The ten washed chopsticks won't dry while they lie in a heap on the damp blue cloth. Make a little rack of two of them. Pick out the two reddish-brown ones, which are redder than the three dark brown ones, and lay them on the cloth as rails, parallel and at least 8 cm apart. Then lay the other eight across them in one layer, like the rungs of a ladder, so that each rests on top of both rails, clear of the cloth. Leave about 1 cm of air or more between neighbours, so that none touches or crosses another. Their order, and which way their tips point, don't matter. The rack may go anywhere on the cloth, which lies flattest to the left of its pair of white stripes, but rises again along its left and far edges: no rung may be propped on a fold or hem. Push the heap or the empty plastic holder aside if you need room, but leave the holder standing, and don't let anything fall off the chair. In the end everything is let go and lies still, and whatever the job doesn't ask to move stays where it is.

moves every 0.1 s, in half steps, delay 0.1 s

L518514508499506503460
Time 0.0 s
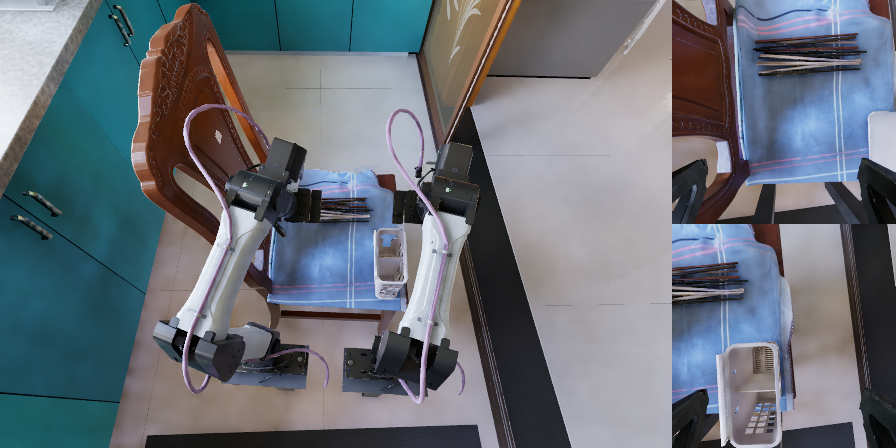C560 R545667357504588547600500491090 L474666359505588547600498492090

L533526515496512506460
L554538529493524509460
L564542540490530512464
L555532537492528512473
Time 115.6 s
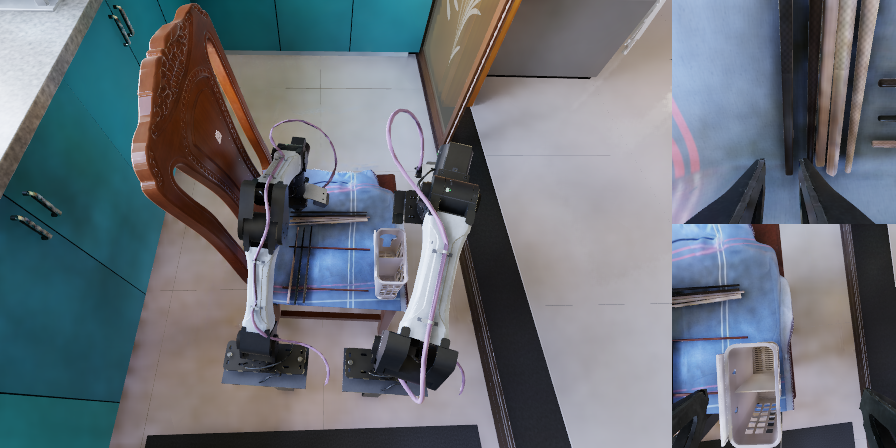C560 R545667357504588547600500491090 L468738404498600501493501400019

L504538499496500495500
L504534499496500495500
L504530499496500495500
L504526499496500495500
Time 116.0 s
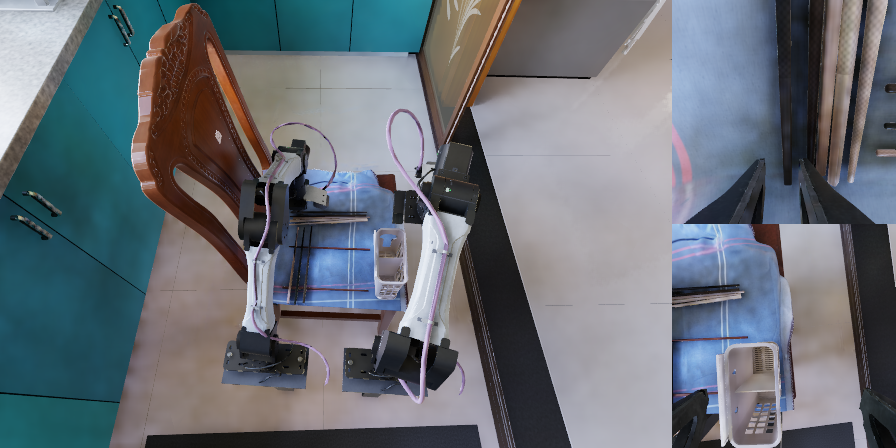C560 R545667357504588547600500491090 L468739404498600502493502400020

L504526499494500496500
L505526496494500496500
L505526496494500496500
L503520497
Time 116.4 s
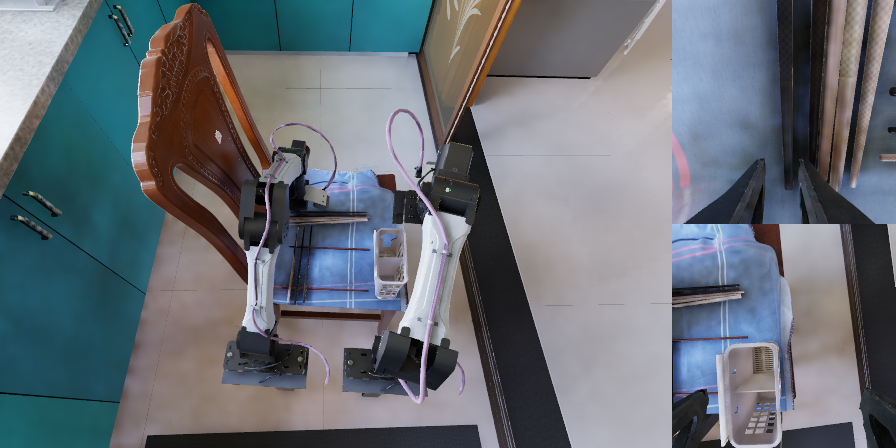C560 R545667357504588547600500491090 L469741404499600500493500400020

L503508501
hold
hold
hold
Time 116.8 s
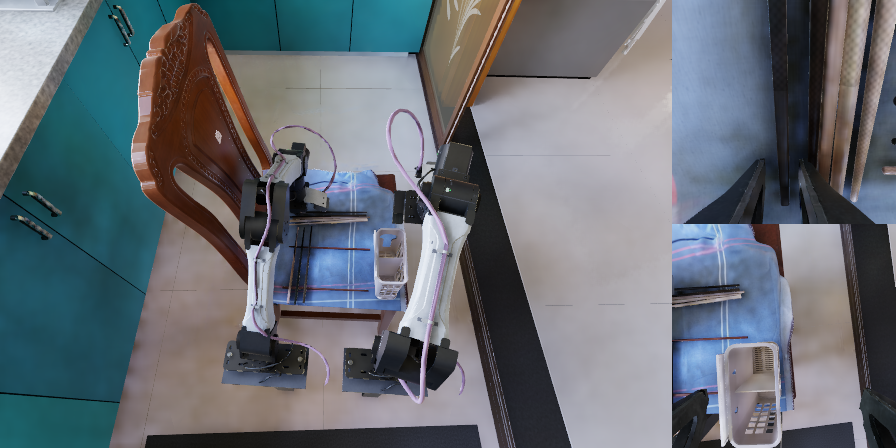C560 R545667357504588547600500491090 L469743404500600499493499400020

hold
L501498502500500500480
L501498502500500500480
L501498502500500500494
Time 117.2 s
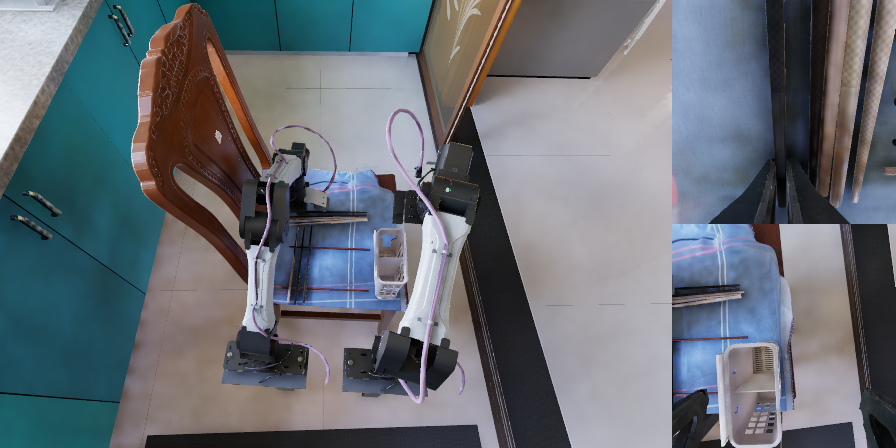C560 R545667357504588547600500491090 L469743404500600499493499400005

hold
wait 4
L499496498
L500492500
L501486502
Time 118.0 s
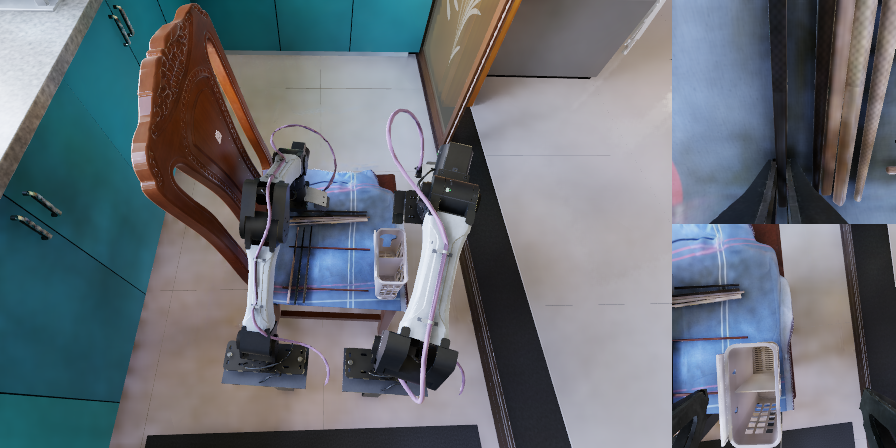C560 R545667357504588547600500491090 L469742405500600500493500400005

L500482500
L499476498
L500472494
L498456490498498501496
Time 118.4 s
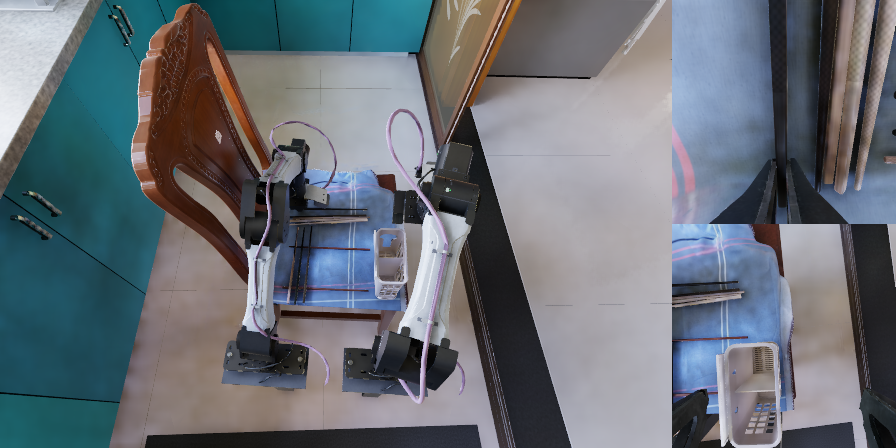C560 R545667357504588547600500491090 L469739405500600500493500400005

L497442486500494500496
L496442465500484500496
L494438451503474501496
L493444430505460502496
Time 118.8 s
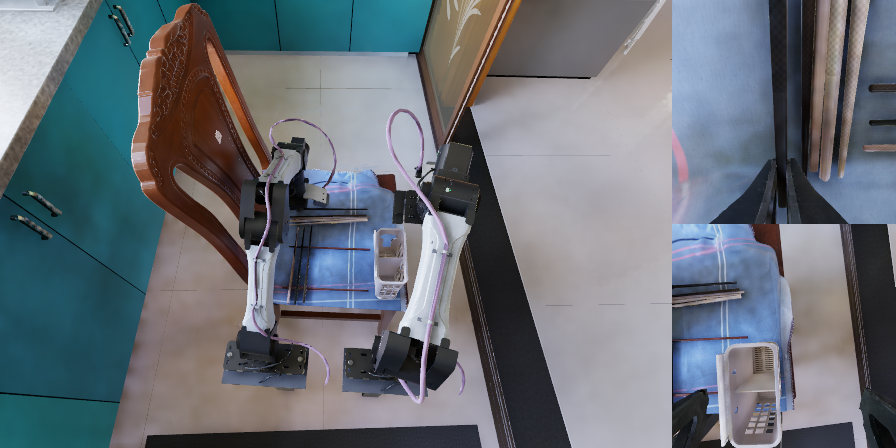C560 R545667357504588547600500491090 L468736401500600496497496400005

L495454423505450502496
L497468422508444504496
L501476429510440503496
L504478430512438504496
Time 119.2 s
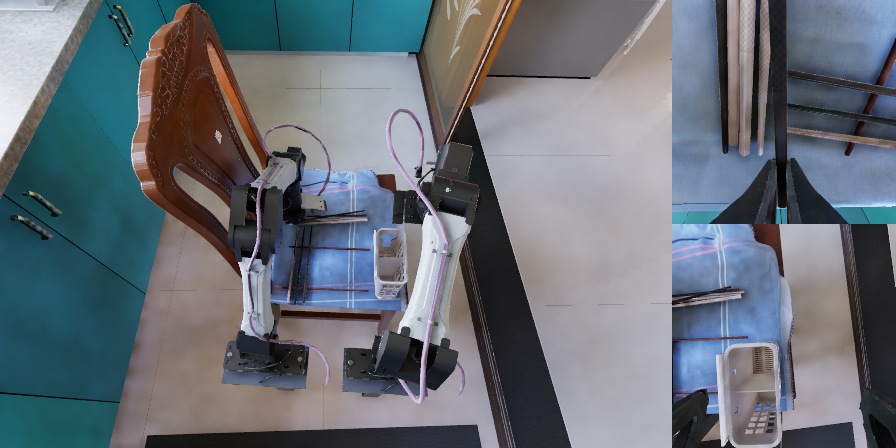C560 R545667357504588547600500491090 L466733385499600492521492403005

L508476435512438504496
L514476435513438506496
L515480437513438506496
L516484434510436505496
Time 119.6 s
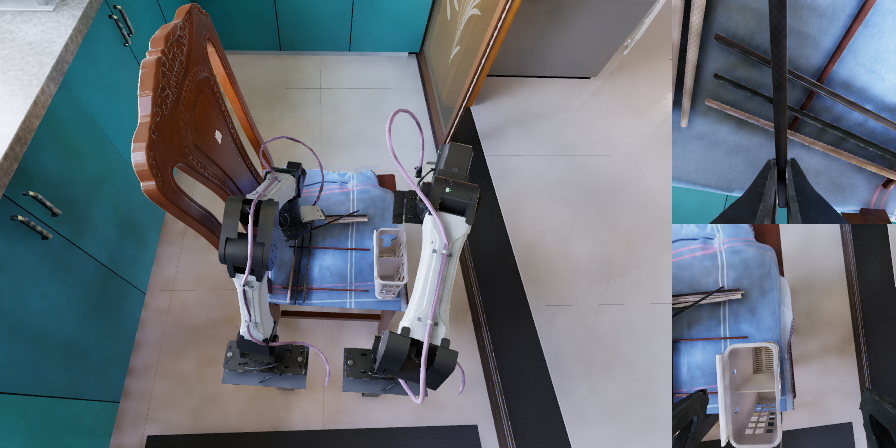C560 R545667357504588547600500491090 L468732372498600491548493412005

L516484434510436505496
L519486435510436505496
L520486435510436505496
L523488436510434505496
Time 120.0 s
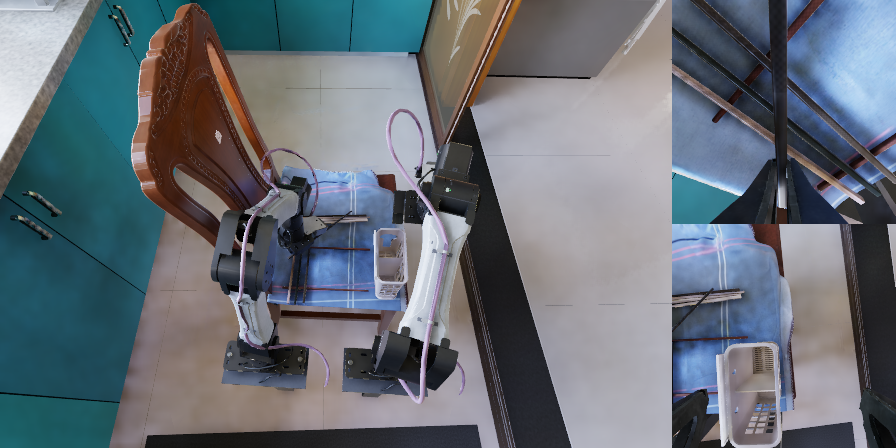C560 R545667357504588547600500491090 L470731359497600491570495429005

L526488437510434503496
L527490441508432504496
L529492440508432504496
L530494442508432504496
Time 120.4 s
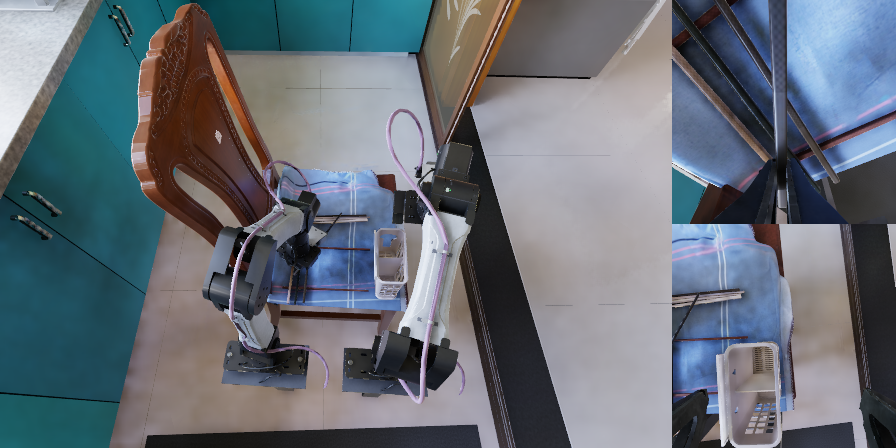C560 R545667357504588547600500491090 L474730348497599490588498452005

L529494440506432504496
L527508452507436502496
L521522460507442502496
L514526474507454502496
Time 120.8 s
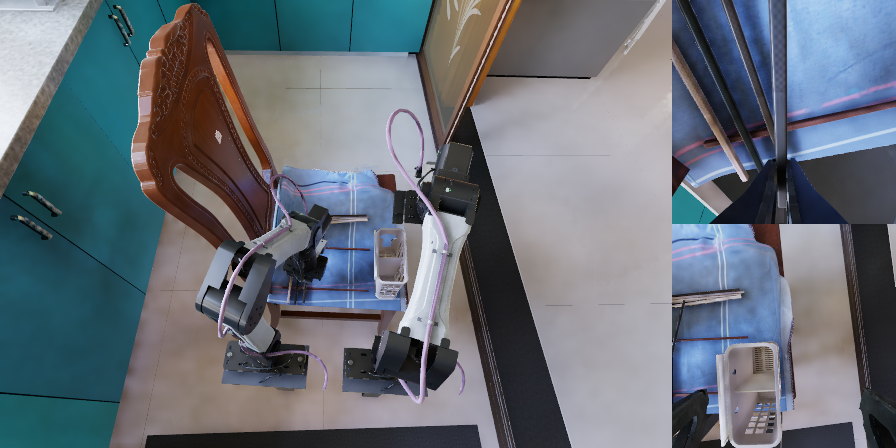C560 R545667357504588547600500491090 L479732338498599489597500477005

L512524487507464502496
L512522498511474500496
L508518499509482501496
L504520499507488502496
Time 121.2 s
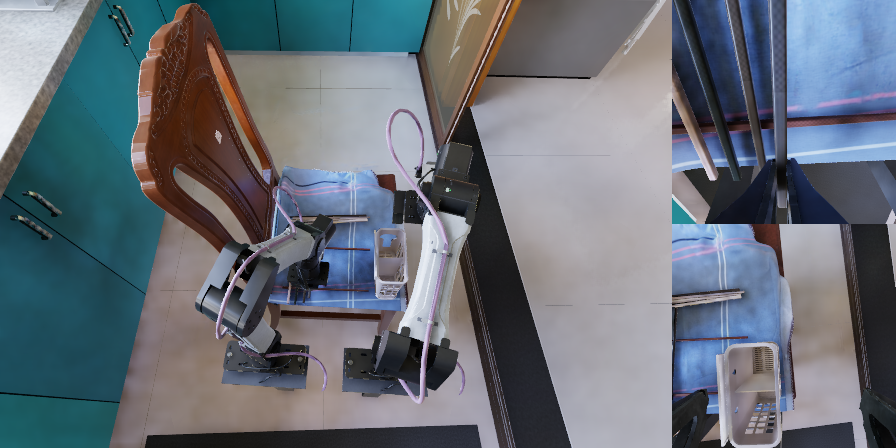C560 R545667357504588547600500491090 L480735336499599489600500491005

L501520502506492500496
L498520501506494500496
L497522499504496500496
L498522501505496502496
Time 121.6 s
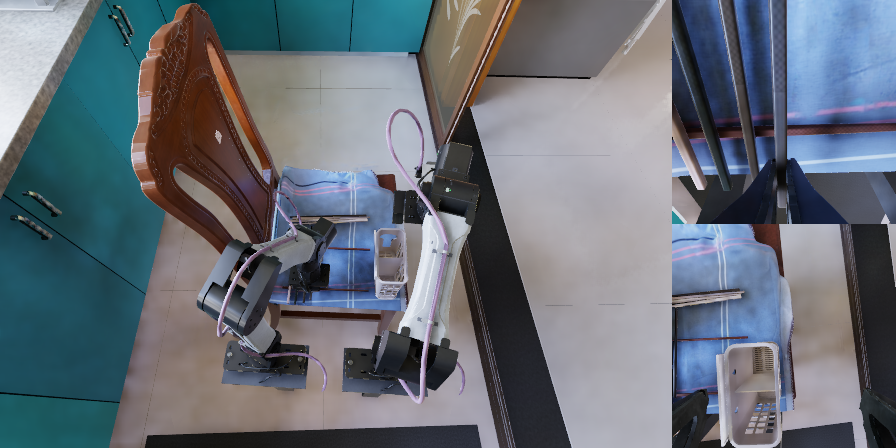C560 R545667357504588547600500491090 L481738336500599490600500493005

L498516501505498502496
L496514501505498502496
L496514501505498502496
L496512500
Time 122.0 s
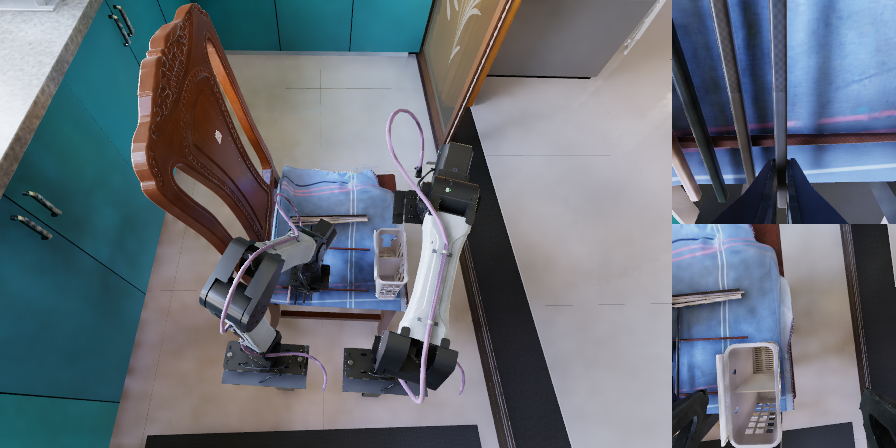C560 R545667357504588547600500491090 L481739336500600490600499493005

L495510498
L495506498
L495506498
L495504498
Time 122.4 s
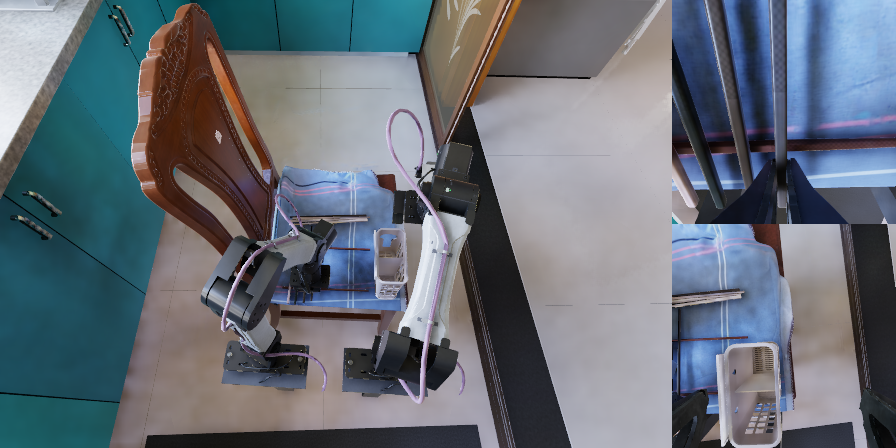C560 R545667357504588547600500491090 L481740336500600490600500494005

L496502500
hold
hold
hold
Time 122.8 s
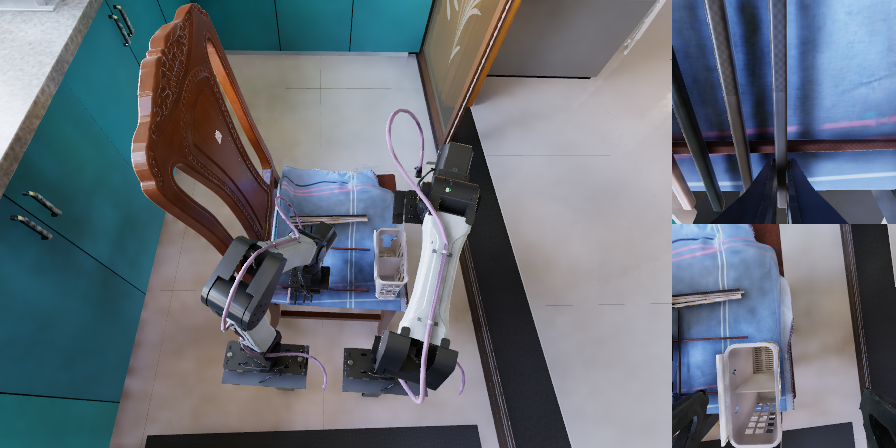C560 R545667357504588547600500491090 L481741336499600490600500494005

L499496503
hold
hold
hold
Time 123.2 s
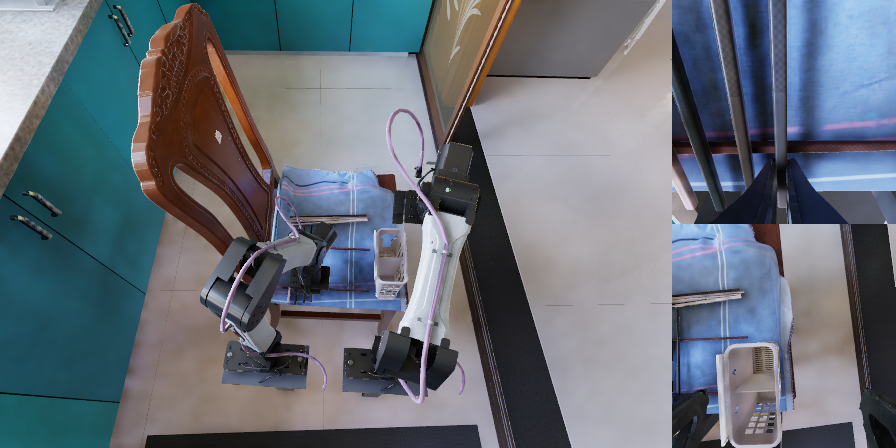C560 R545667357504588547600500491090 L481741336499600492600501494005

hold
hold
L499500498500500500514
L499500498500500500508
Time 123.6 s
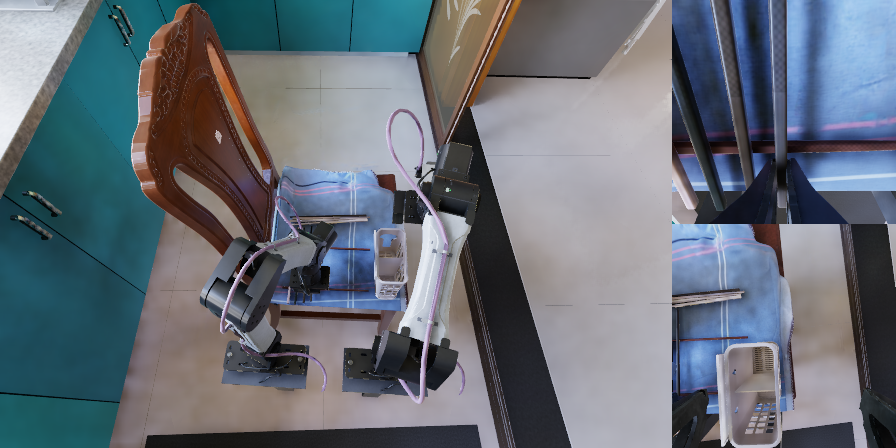C560 R545667357504588547600500491090 L481741336499600492600501494007

L499500498500500500505
hold
hold
hold
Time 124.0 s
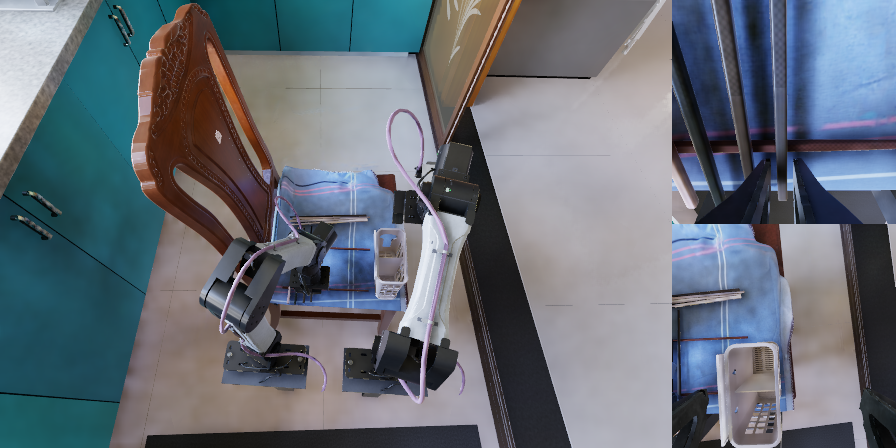C560 R545667357504588547600500491090 L481741336499600492600501494013

hold
L503496501
L505490502
L506480504
L504472505
L502454510500502500500
L500442511500504500500
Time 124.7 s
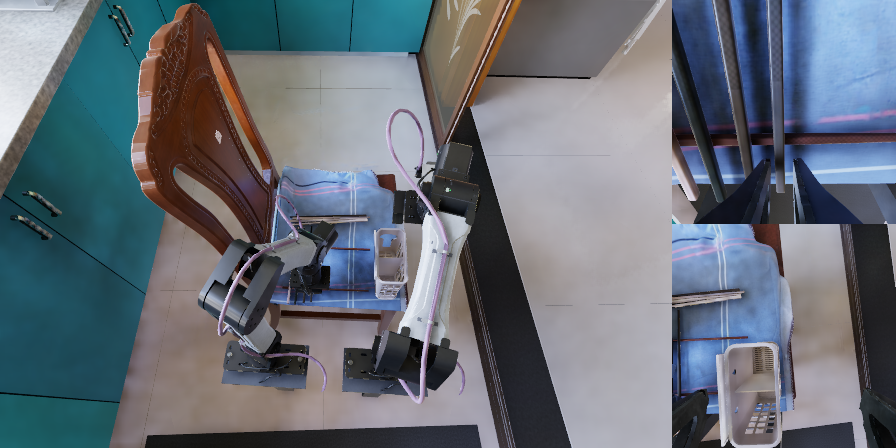C560 R545667357504588547600500491090 L481738336499600492600500494013

L492444518498514501500
L483452523496524501500
L475472537494538502500
L471486547495548504500
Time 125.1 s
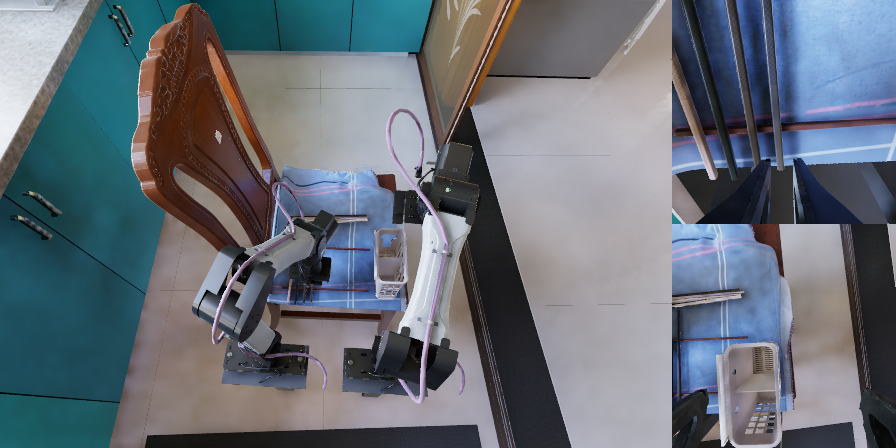C560 R545667357504588547600500491090 L481730341500600494599499487013

L472496555495556504500
L475502558495560504500
L476500562496562501500
L477500564496564501500
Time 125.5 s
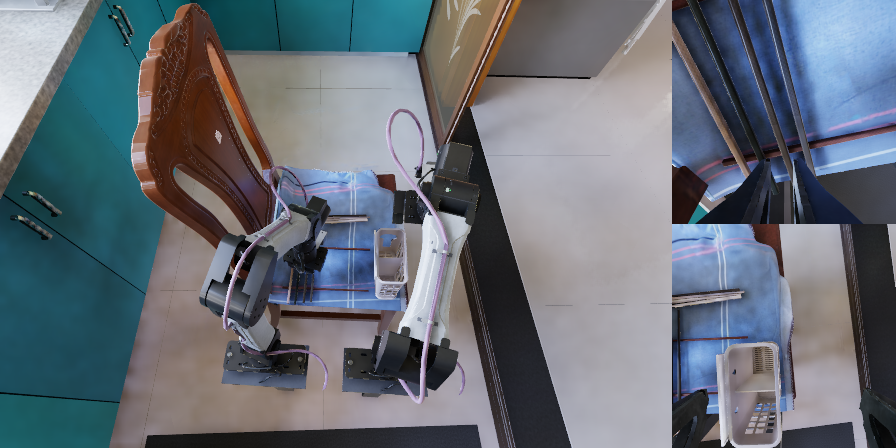C560 R545667357504588547600500491090 L477729350497600494593501463013

L477502564496564501500
L476502562496564501500
L476504562494564502500
L476502562494562502500
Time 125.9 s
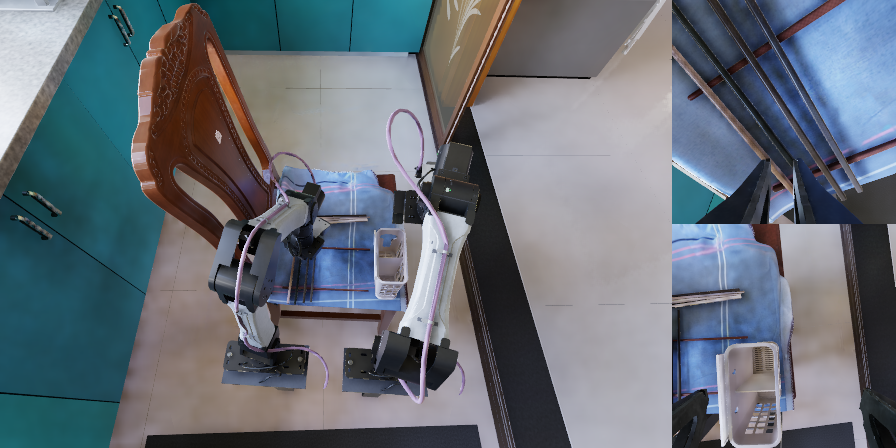C560 R545667357504588547600500491090 L474729360495600496579501439013

L477504564494562502500
L476504562494562500500
L474506561494562500500
L474506561494562500500
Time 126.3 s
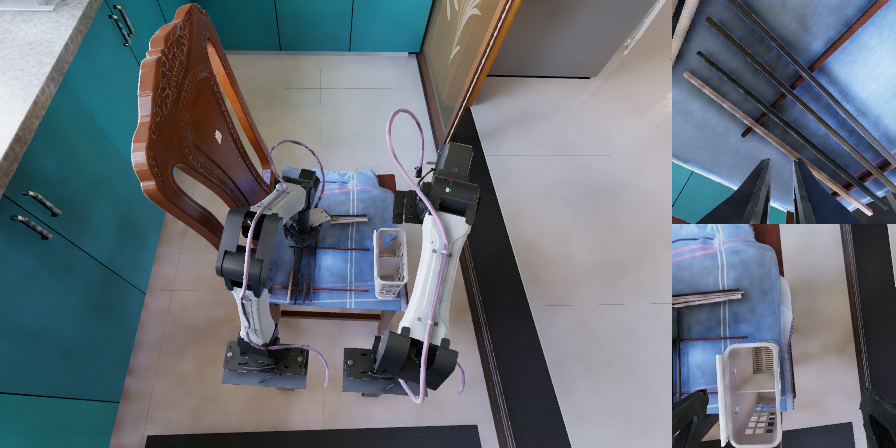C560 R545667357504588547600500491090 L471729371493600498560502420013

L476506560494562500500
L477508560494562500500
L477508560494562500500
L477510558492562501500
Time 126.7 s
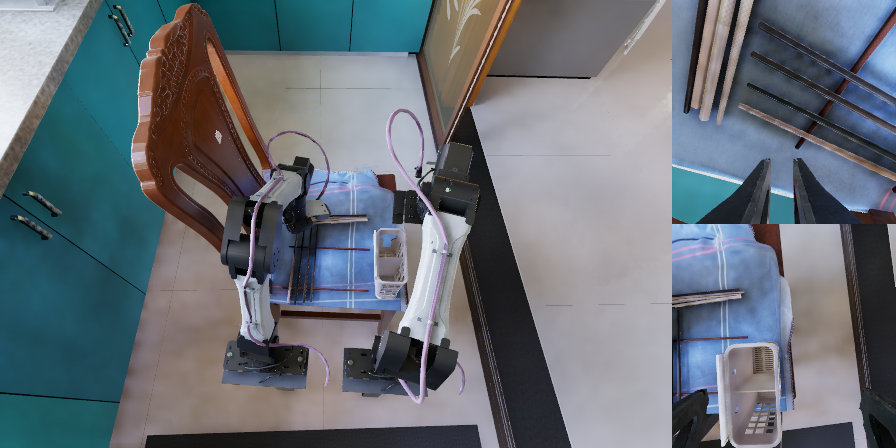C560 R545667357504588547600500491090 L468729382492600500535503407013

L478518555492558501500
L479526546492552501500
L485528527491538499500
L489534515493528498500
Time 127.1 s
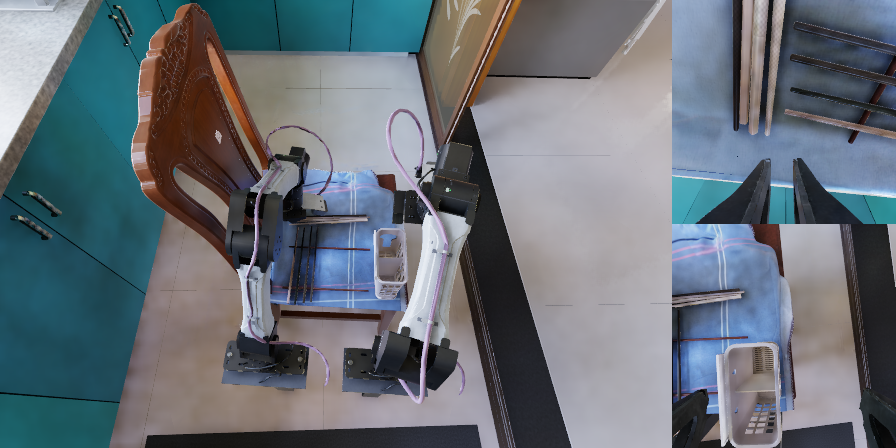C560 R545667357504588547600500491090 L465730390491600501512502401013

L492536514495520498500
L495538515497516497500
L494536513497512497500
L495534510497508497500
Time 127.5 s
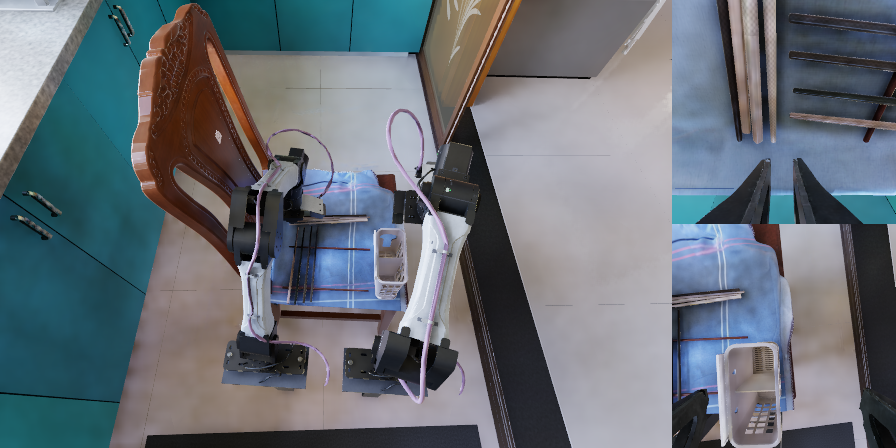C560 R545667357504588547600500491090 L464733391491600501504501400013

L495534508497504497500
L496536506
L496540501
L496542500
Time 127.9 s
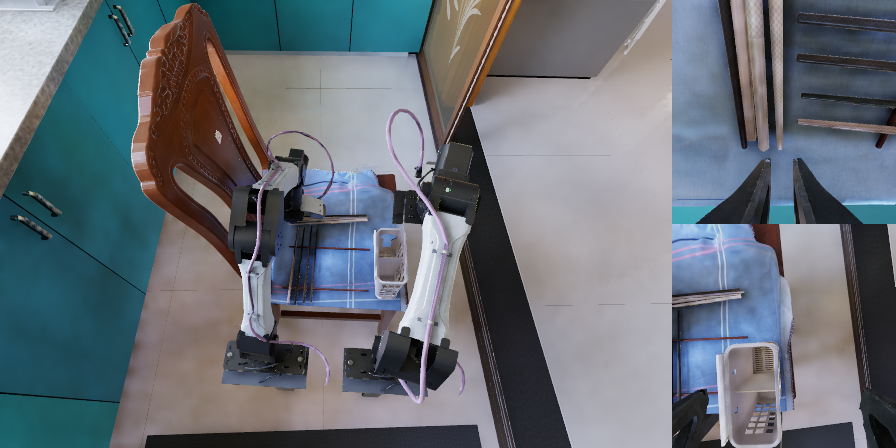C560 R545667357504588547600500491090 L465735392491600502503502400013

L496536500495502498500
L496530500
L496526500
L496524500
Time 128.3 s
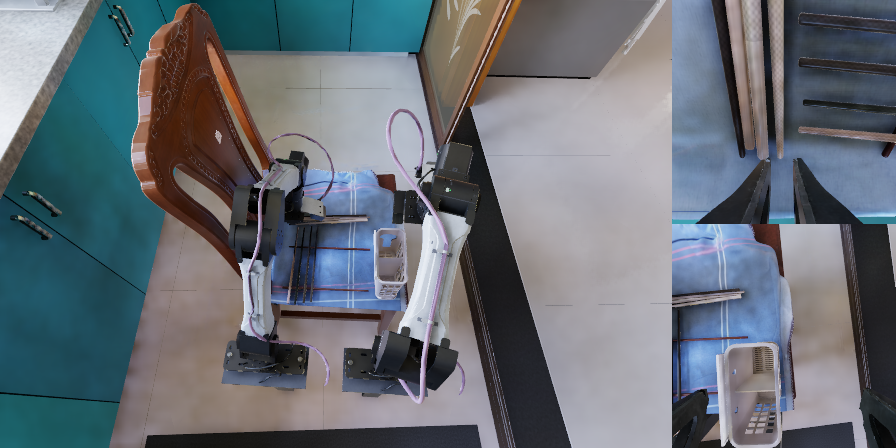C560 R545667357504588547600500491090 L465737392491600502503502400013

L495522498495502498500
L495522498495502498500
L497520497
L499512498
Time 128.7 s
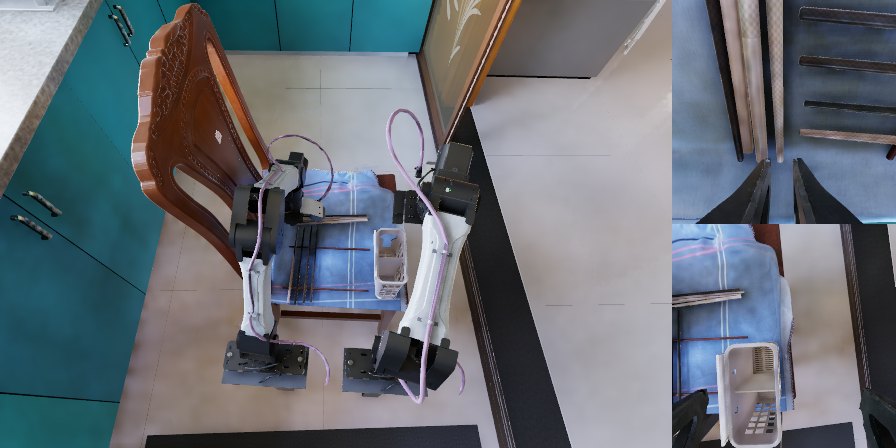C560 R545667357504588547600500491090 L464739392491600500503500400013

L502506499
L504502500
hold
hold
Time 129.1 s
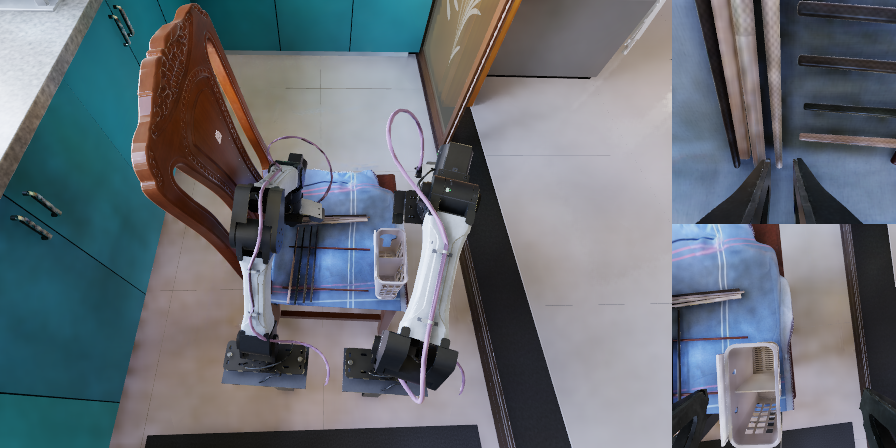C560 R545667357504588547600500491090 L464740392491600500502500400013

hold
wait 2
L498504501
L498508501
L496512501
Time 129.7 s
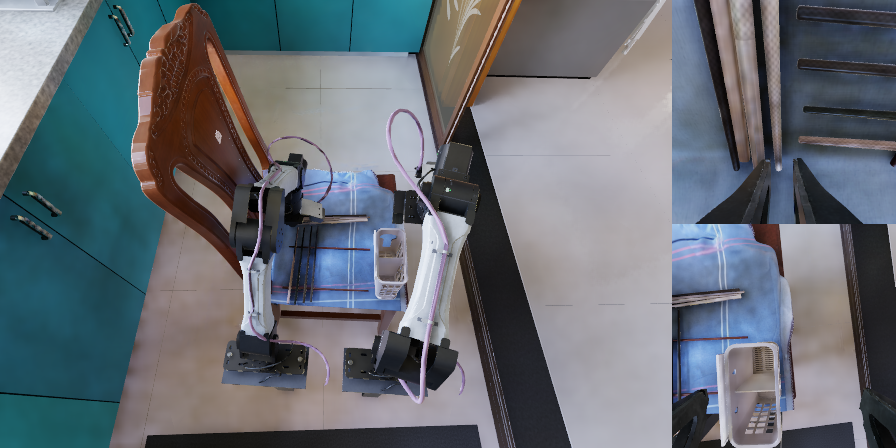C560 R545667357504588547600500491090 L464740392492600500502500400013

L496514501
L498514501
L498512501
L500508500
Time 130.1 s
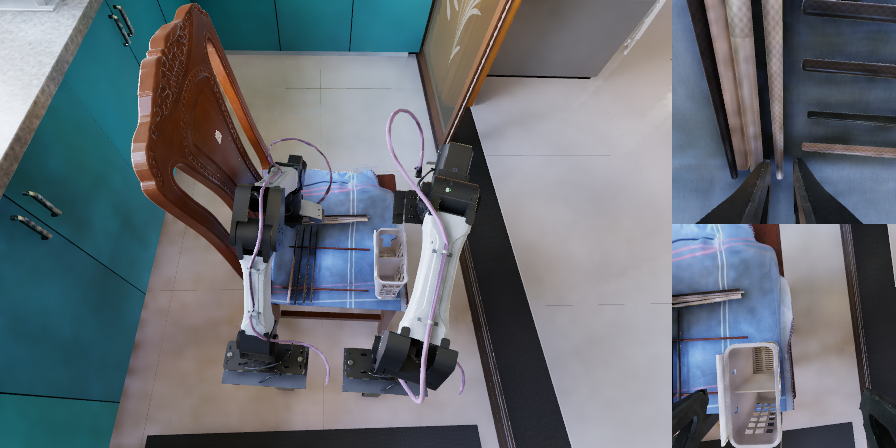C560 R545667357504588547600500491090 L464742392492600499502500400013

hold
hold
hold
L500502500500500500487
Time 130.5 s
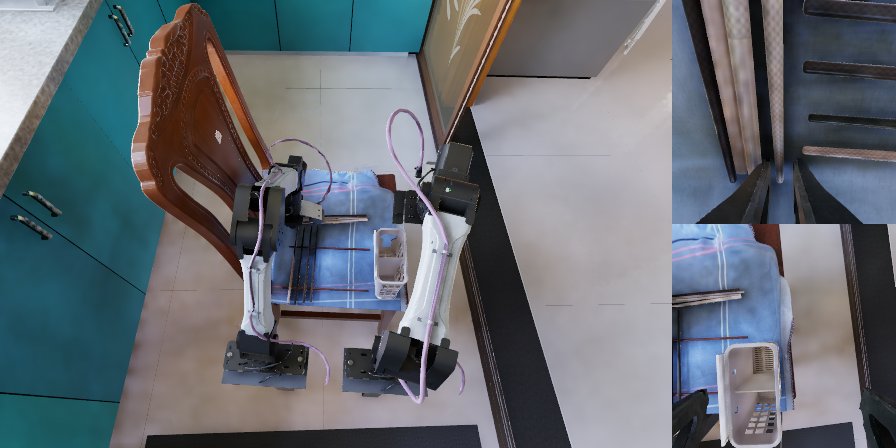C560 R545667357504588547600500491090 L464743392492600500502500400013

L500502500500500500487
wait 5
L500498500
L501494504
L501486504
L501480504
L501468504
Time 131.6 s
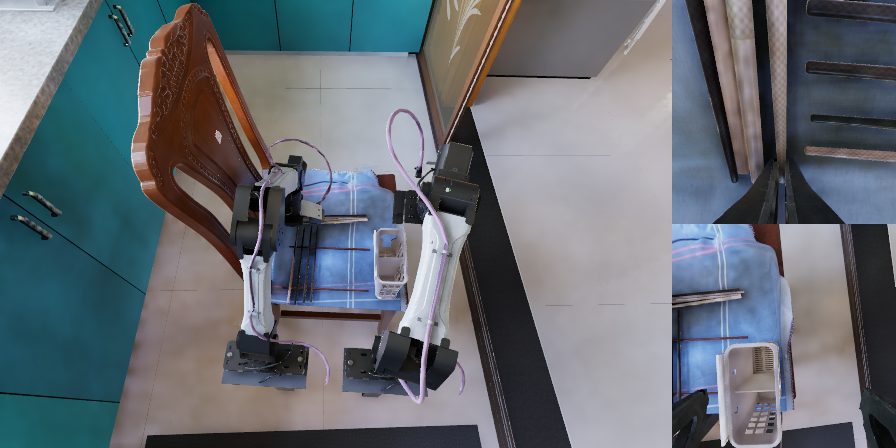C560 R545667357504588547600500491090 L464742392492600500502500400003

L501458504
L501442502500498500497
L501428497500496500497
L500422477503486501497
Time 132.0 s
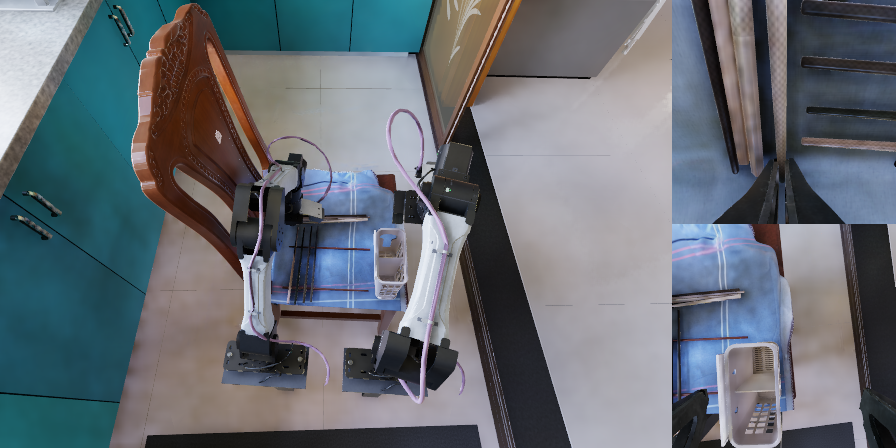C560 R545667357504588547600500491090 L463740392491600497502497400003

L499420458504476500497
L501430435504462500497
L505444423504452500497
L510460419503446501497
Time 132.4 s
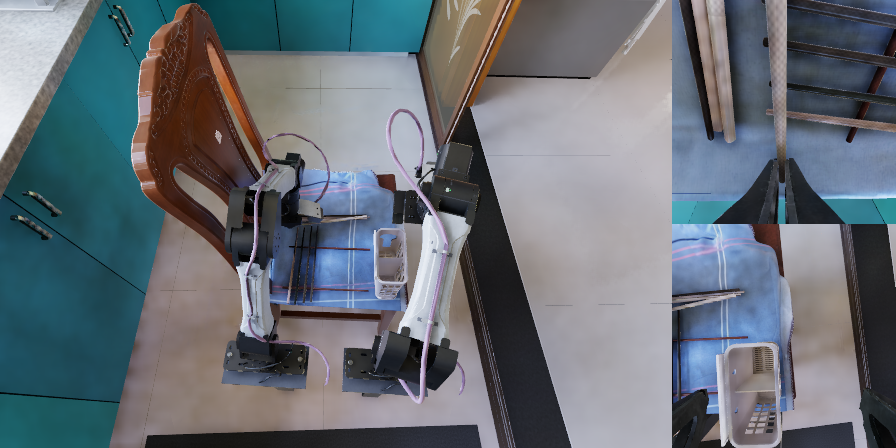C560 R545667357504588547600500491090 L462734383491599495516497401003

L513470420505444502497
L522470428507442502497
L524468433509442501497
L527468441511440502497
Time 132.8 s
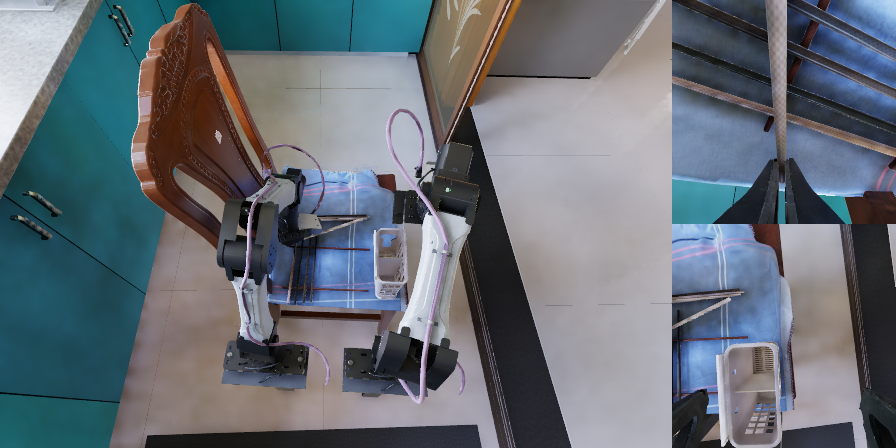C560 R545667357504588547600500491090 L464733367491599489540494409003

L530470442511438502497
L533474441511438502497
L534474442511438500497
L535476444511438500497
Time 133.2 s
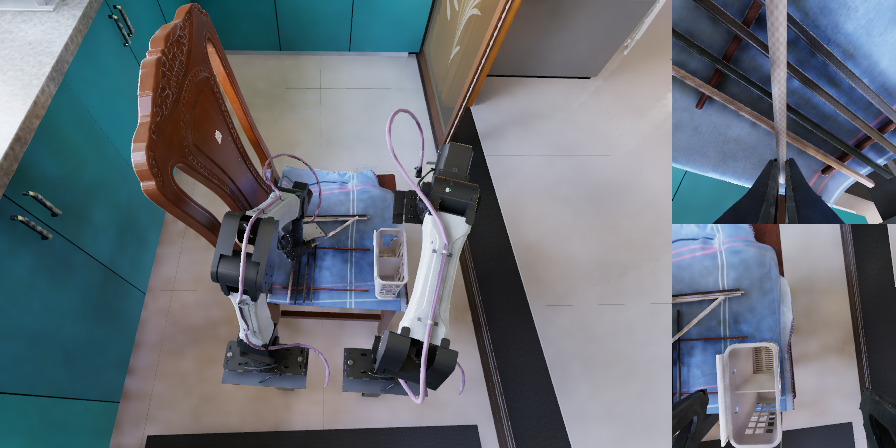C560 R545667357504588547600500491090 L468732355491599487563495423003

L538476447511436500497
L541478449509436501497
L542480448509436501497
L543480450507436502497
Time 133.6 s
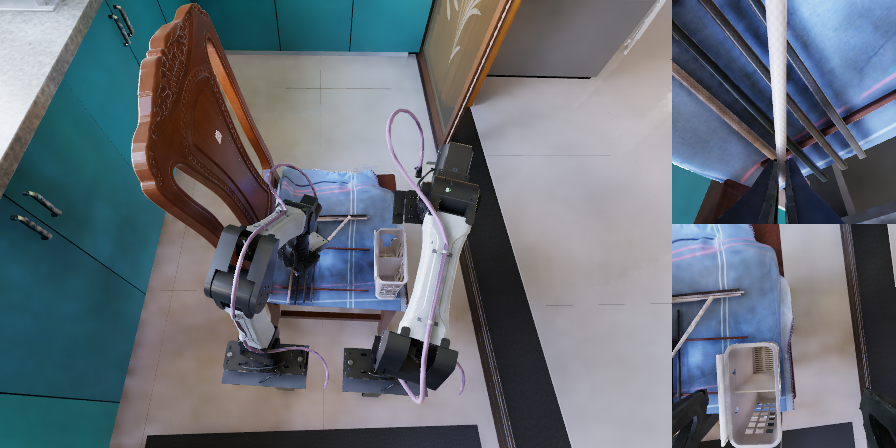C560 R545667357504588547600500491090 L473731345493599485582497442003

L543480450507434502497
L545480455507434502497
L545482453507434502497
L541498461507438502497
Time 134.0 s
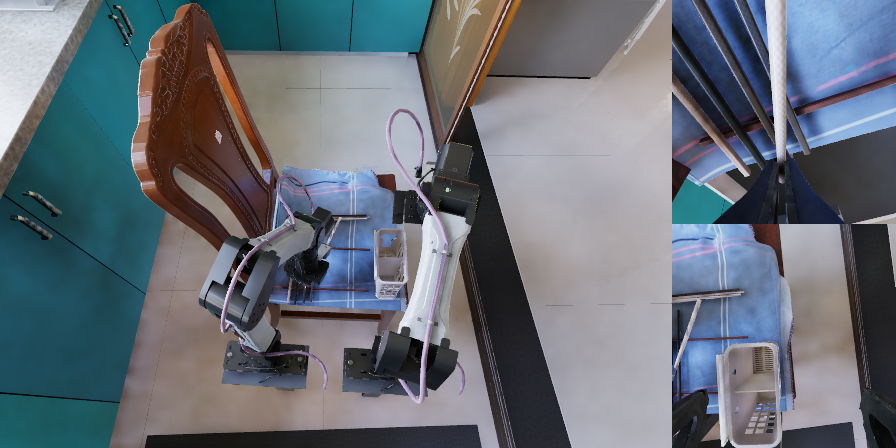C560 R545667357504588547600500491090 L480731336496599484594499466003

L536512470507446502497
L527516486506456500497
L523516498508466499497
L521516505508472499497
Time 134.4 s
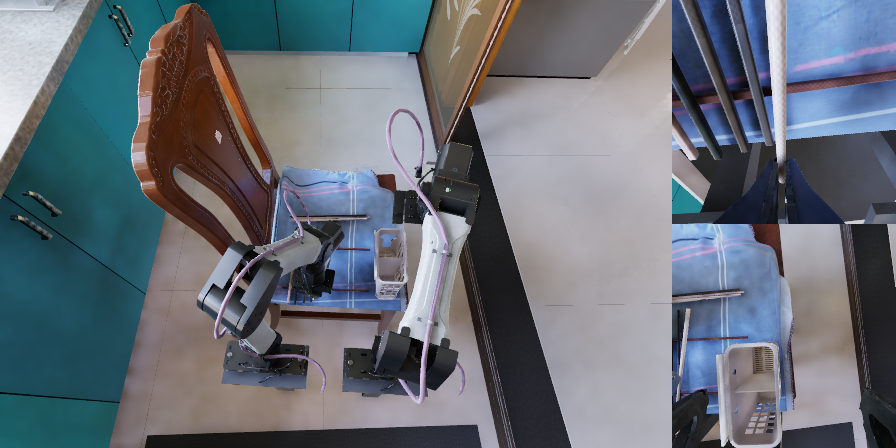C560 R545667357504588547600500491090 L483734330498599483599500487003

L517512504508482499497
L513512506506488500497
L507510508506492500497
L507508508506494500497
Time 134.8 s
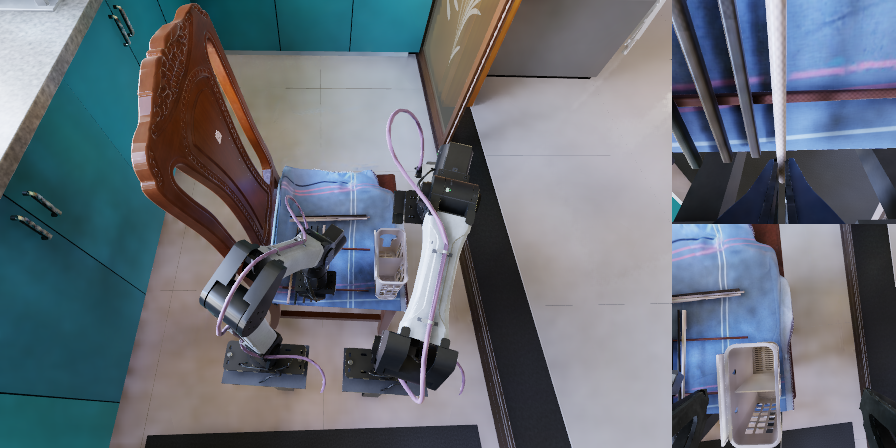C560 R545667357504588547600500491090 L485738330499599484600500493003

L505508507506496500497
L505508509506498500497
L505504509
L505504507
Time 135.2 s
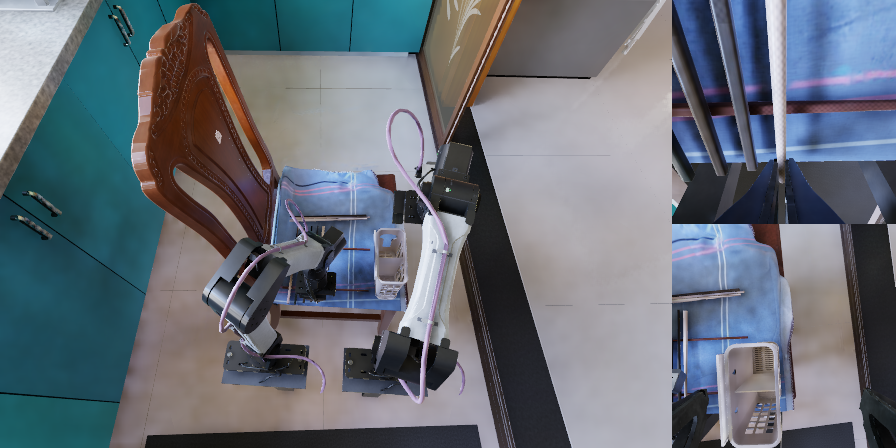C560 R545667357504588547600500491090 L485740330499599484600500494003

L505504507
L504502505
L504498505
L501496504
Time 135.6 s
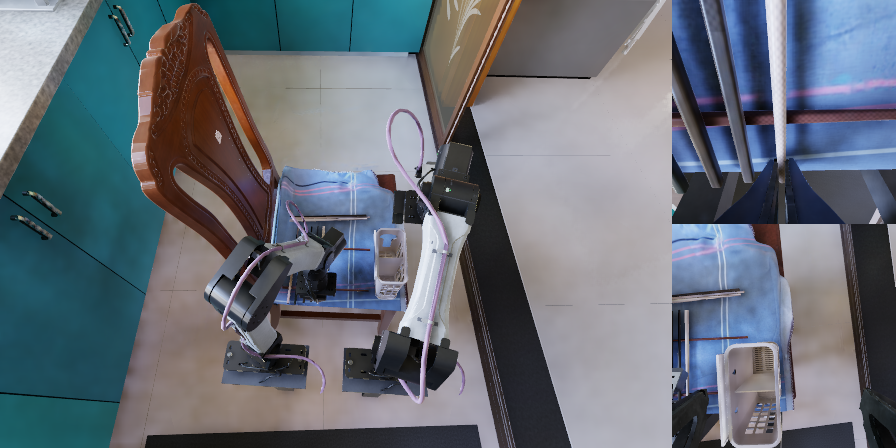C560 R545667357504588547600500491090 L485741330500599485600499494003

L501496504
L501496504
L501496502
L501496502
L501496502
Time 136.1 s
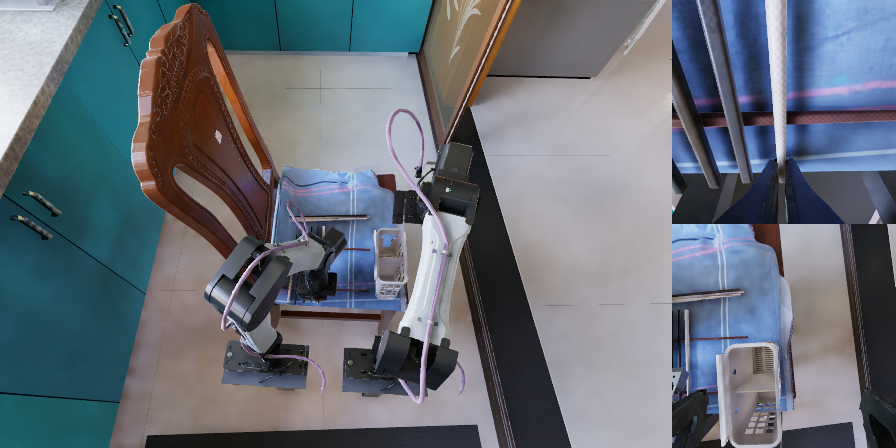C560 R545667357504588547600500491090 L486741330500599485600499494003

L499496503
L499496503
L499496503
L499496503
L499496503
L499496503
L501496502
hold
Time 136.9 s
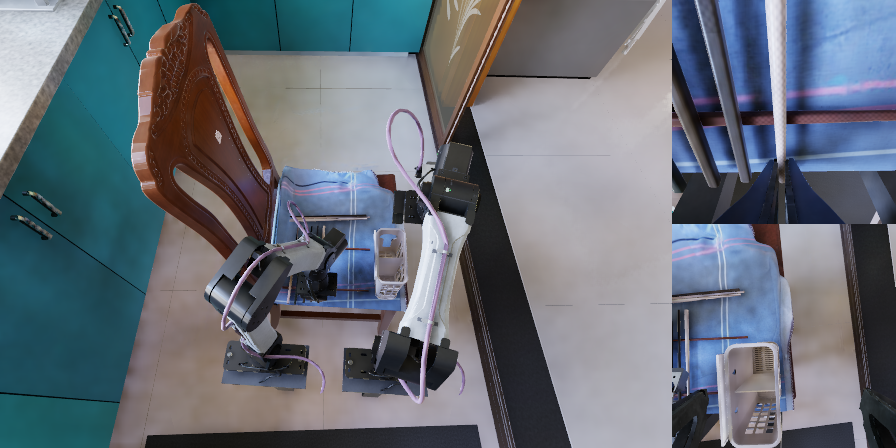C560 R545667357504588547600500491090 L486741330500599486600500494003

hold
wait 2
L501498502500500500514
L501498502500500500511
L501498502500500500508
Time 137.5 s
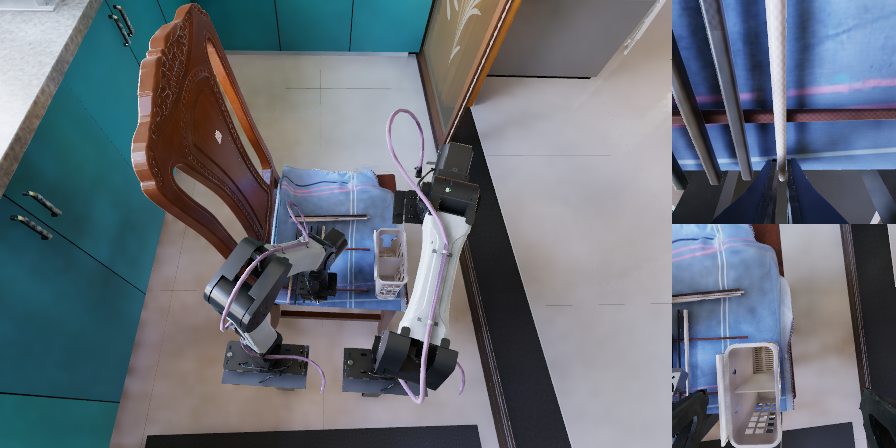C560 R545667357504588547600500491090 L485741330499599485600500495015

hold
hold
hold
L503496503
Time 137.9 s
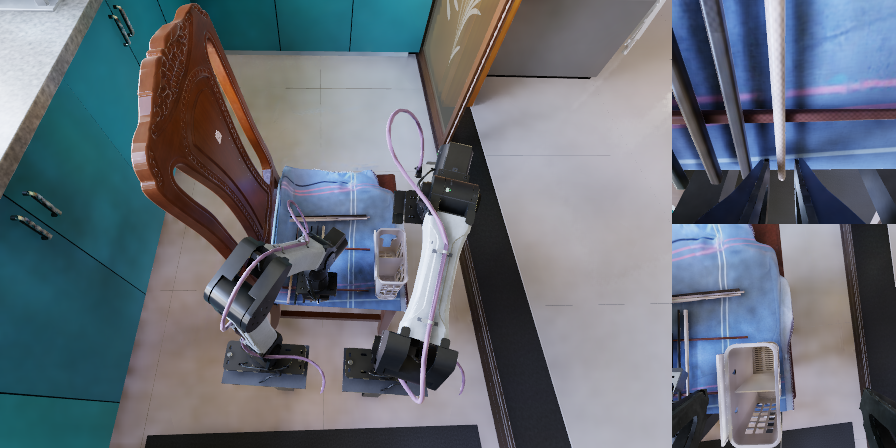C560 R545667357504588547600500491090 L486740330499599486600500495014

L505490502
L505482502
L503476501
L500462504
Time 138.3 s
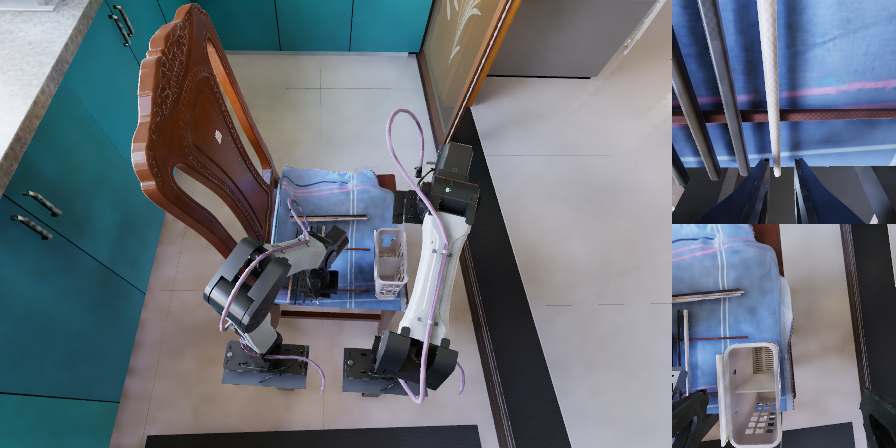C560 R545667357504588547600500491090 L487738331500599486600500494014

L499450509500504500500
L496440529500512500500
L492434548500522500500
L494456564498532501500
